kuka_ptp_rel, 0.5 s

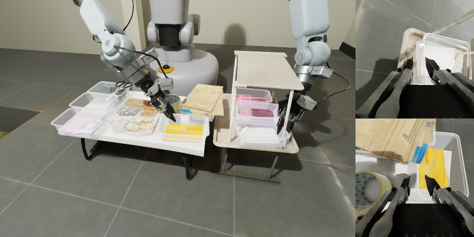R joints 10 82 -72 51 38 -11 -44, 522 154 42, -5 57 -82, 98 17 5, 34. L joints 152 31 -46 -61 -141 1 29, 472 553 -5, 51 -20 -84, 17 -93 33, 28. Camera 1086 309 450, -79 -20 -58, -24 97 -1

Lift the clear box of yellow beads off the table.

R: PTP_REL {A1 -2.01, A2 1.80, A3 2.08, A4 -2.88, A5 -2.93, A6 0.28, A7 -0.98}
R: GRIP(0.0)
L: PTP_REL {A1 0.09, A2 0.17, A3 0.49, A4 0.82, A5 0.80, A6 -0.21, A7 0.14}
L: GRIP(0.0)
